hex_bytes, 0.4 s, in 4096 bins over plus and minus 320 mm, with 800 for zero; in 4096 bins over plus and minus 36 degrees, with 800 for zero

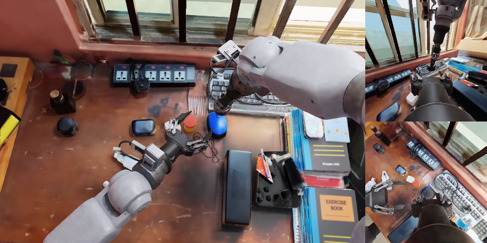R 117 850 411, -15 98 15, 71 0 70, 52. L 52 840 355, 59 32 74, 78 -1 -63, 80. Camera 989, 0 92 39, 100 0 0

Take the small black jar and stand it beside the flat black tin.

80080080080080080092581E8218417DB81980F1D9
